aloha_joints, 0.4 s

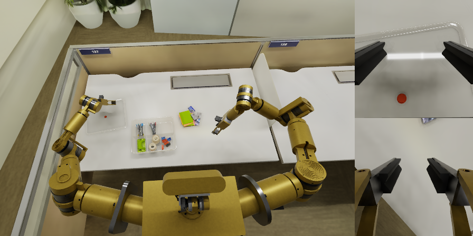R joints -22 58 38 -102 69 109 18, 404 -219 160, 15 14 -98, 82 -57 4, 43. L joints 30 51 -34 -55 -50 61 -29, 709 522 35, 48 -4 -87, -1 -100 4, 87. Camera -86 43 1266, 46 -2 -89, -5 -100 -1
[0.528, 0.895, -0.587, -0.968, -0.878, 1.067, -0.504, 0.96, -0.382, 1.011, 0.667, -1.786, 1.196, 1.910, 0.308, 0.47]

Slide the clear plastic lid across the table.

[0.605, 0.871, -0.594, -1.005, -0.779, 0.934, -0.566, 0.95, -0.382, 1.011, 0.667, -1.786, 1.196, 1.910, 0.308, 0.49]
